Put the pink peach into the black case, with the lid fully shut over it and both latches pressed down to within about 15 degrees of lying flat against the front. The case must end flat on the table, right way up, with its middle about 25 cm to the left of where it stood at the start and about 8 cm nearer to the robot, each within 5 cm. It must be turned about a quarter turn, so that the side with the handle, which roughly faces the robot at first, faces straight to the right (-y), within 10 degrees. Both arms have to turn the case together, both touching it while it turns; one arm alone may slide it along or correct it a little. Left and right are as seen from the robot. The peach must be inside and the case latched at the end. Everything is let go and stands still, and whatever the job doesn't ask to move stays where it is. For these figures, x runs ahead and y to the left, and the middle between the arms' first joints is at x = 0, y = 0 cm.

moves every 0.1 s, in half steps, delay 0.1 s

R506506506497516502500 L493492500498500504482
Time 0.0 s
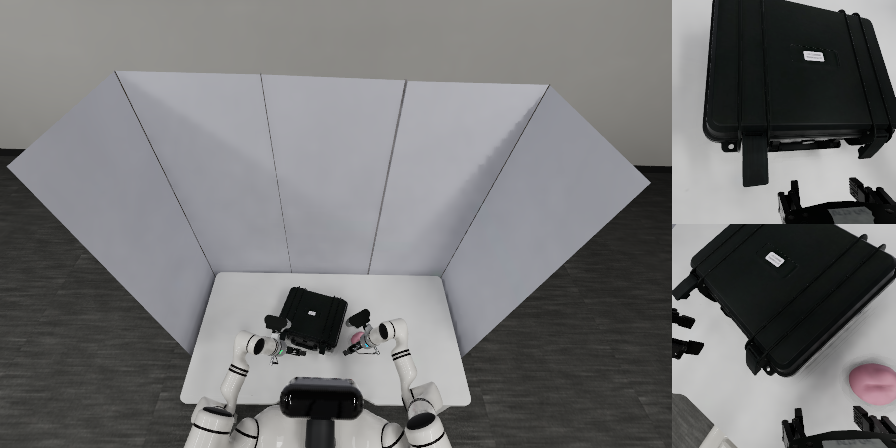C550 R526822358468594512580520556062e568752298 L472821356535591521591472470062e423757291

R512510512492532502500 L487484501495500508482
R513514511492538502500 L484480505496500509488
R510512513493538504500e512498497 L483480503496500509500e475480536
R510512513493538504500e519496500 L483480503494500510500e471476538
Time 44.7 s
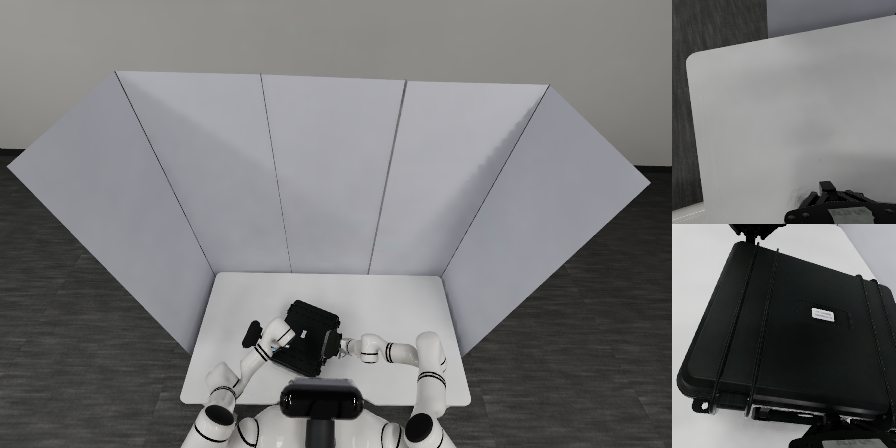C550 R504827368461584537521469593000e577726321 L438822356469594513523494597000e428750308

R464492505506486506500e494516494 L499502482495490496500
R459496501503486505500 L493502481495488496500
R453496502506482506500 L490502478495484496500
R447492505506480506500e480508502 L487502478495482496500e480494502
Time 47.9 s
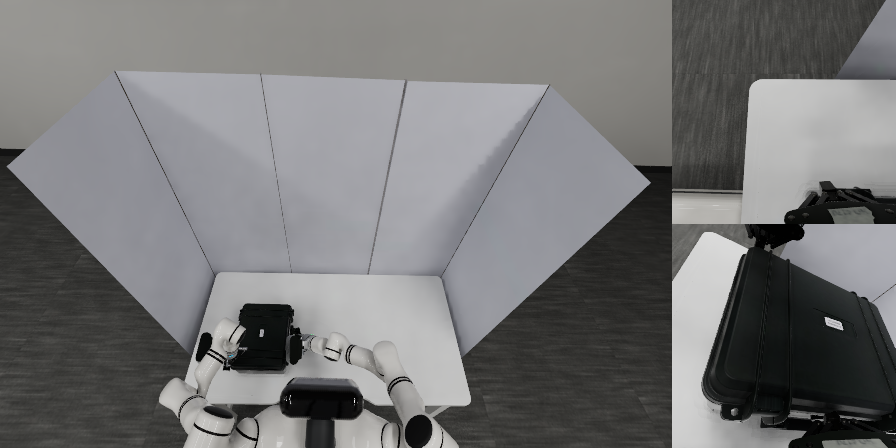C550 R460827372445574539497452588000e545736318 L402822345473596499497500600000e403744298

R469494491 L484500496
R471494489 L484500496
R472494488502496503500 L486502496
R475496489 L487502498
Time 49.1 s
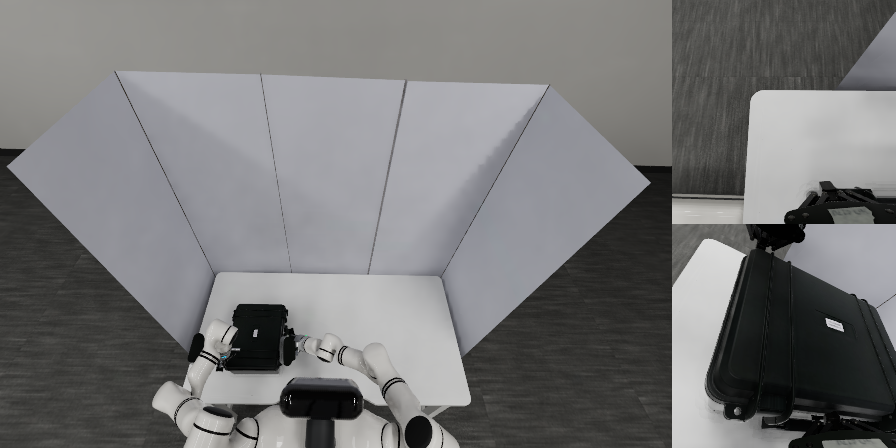C550 R454826371443573539497451587000e540736317 L397822344472596499497500600000e400743296

R495490491 L493494500
R505482492 L483486498
R504486495 L485488497
R505496501 L491496496
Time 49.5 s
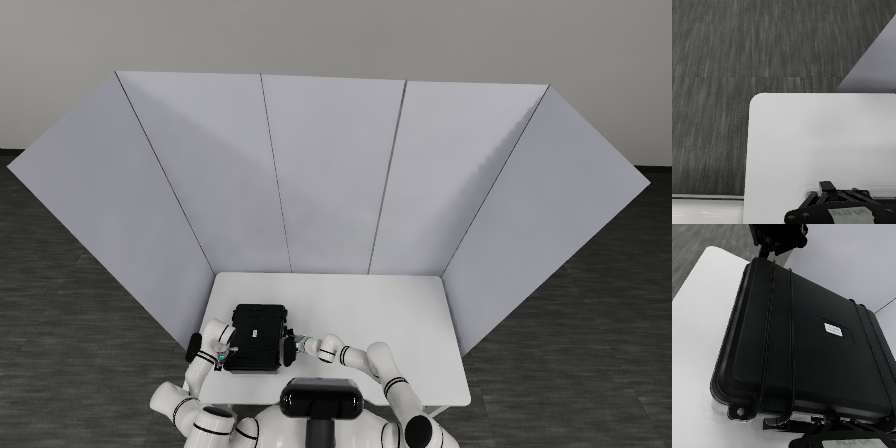C550 R454824370442572538496451587000e542736317 L395821344473596499497500600000e399742296

R503502501
hold
hold
R509492499 L495488499498498501540
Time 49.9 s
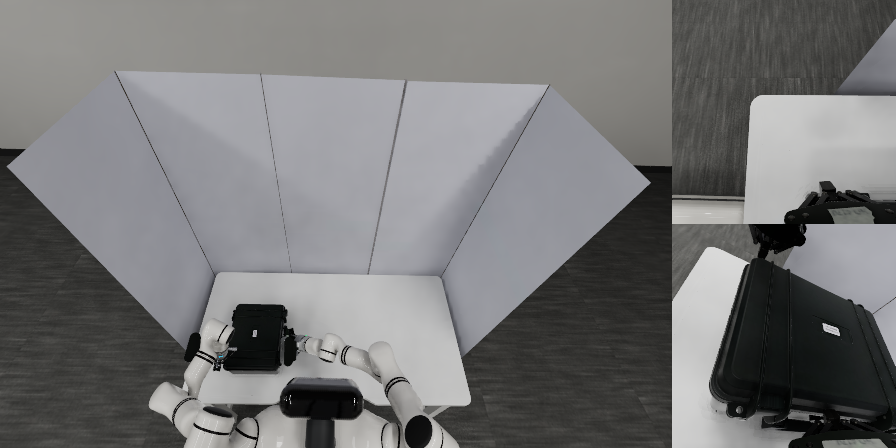C550 R454824370442572538497451587000e544736318 L395821344473596499497500600000e398742296

R515484498 L492478498498498501540
R520478502500500500540 L490470503501500502540
R521478504500502500540 L491470501502500499534
R521478504500502500540 L491470501500500500521
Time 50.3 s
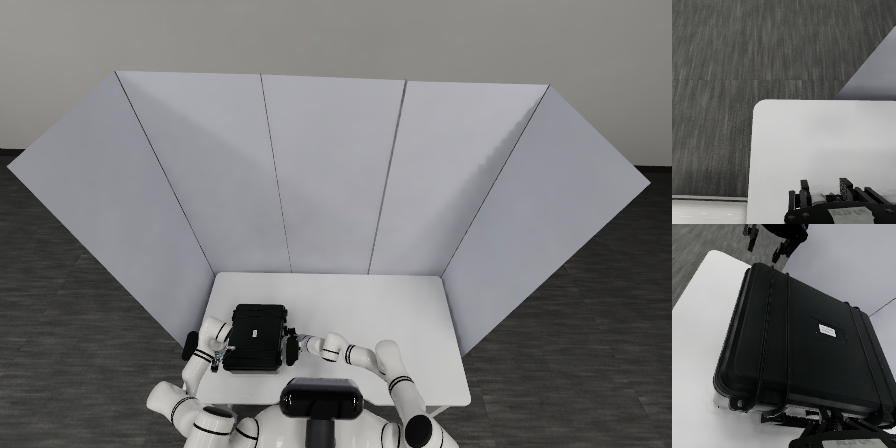C550 R457820370442572538497451587029e549736319 L394816344473596499497500600050e397740296

R522478501502500499533 L490472499500500500511
R521478504500500500520 L492472502
R520478502500502500510e525480515 L491470501
R520478502 L491470501
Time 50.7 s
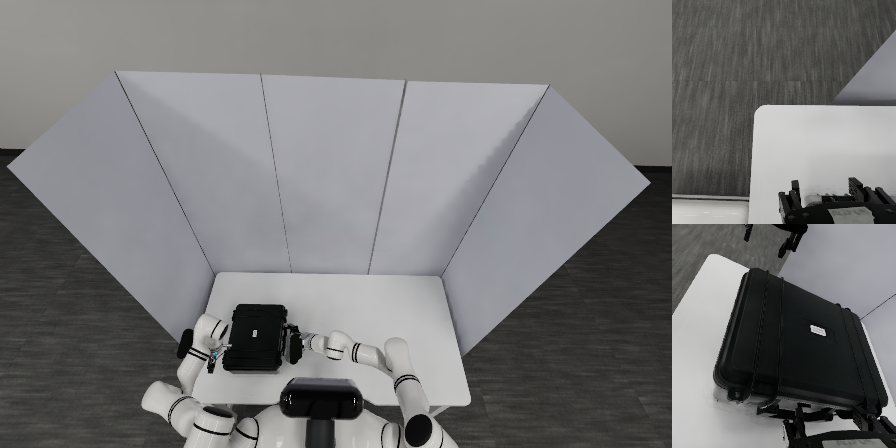C550 R461816370442572538498452588061e554734321 L392810343473596499497500600061e395738296

R518474503 L492470502
R512484505 L494482501
R506494503 L497494502
hold
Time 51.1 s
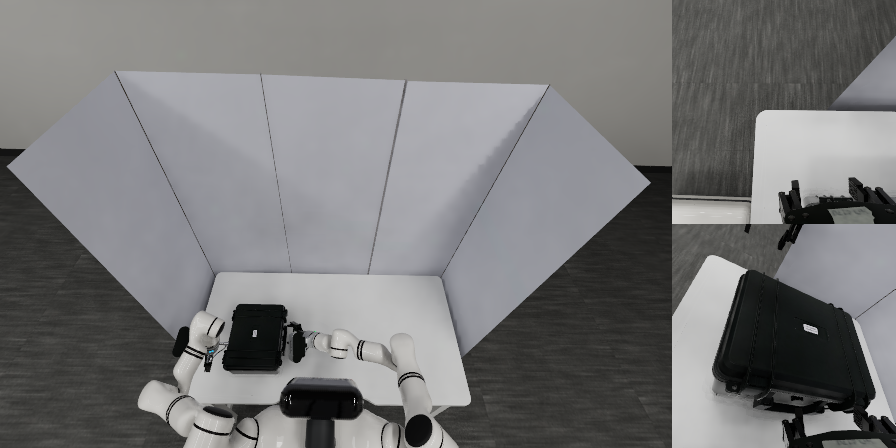C550 R463812370442572539497451587061e557732322 L391807344473596499497500600061e394737297

hold
hold
hold
hold
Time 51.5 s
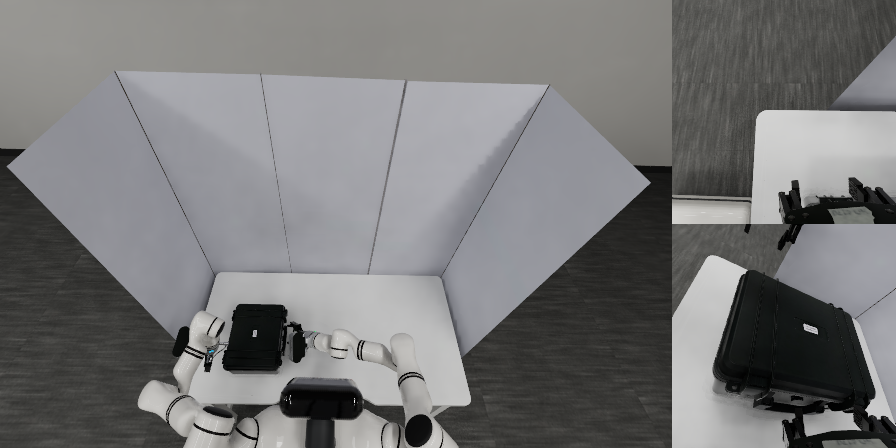C550 R463812370442572539497451587061e557732322 L391807344473596499497500600061e394736297

hold
hold
hold
hold
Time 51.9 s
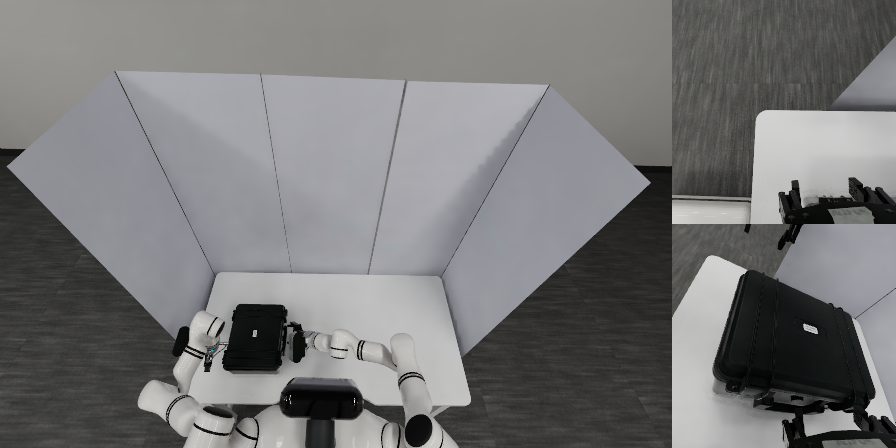C550 R463812370442572539497451587061e558732322 L391807344473596499497500600061e394736297

hold
hold
hold
hold
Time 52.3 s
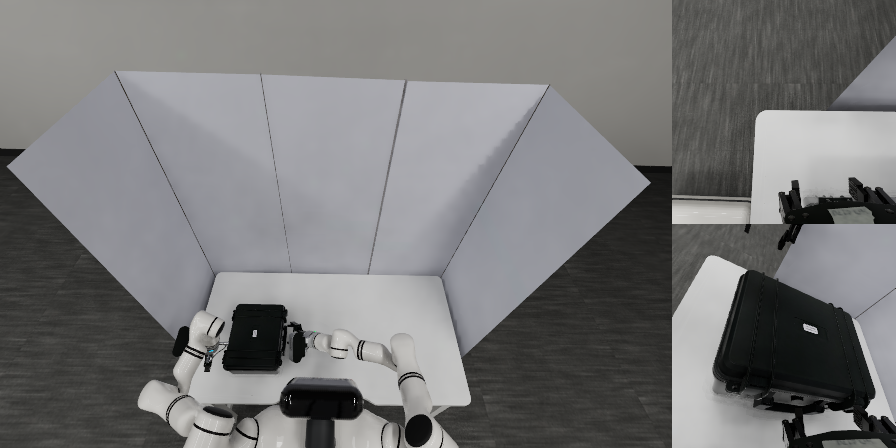C550 R463812370442572539497451587061e558732322 L391807344473596499497500600061e394736297

done
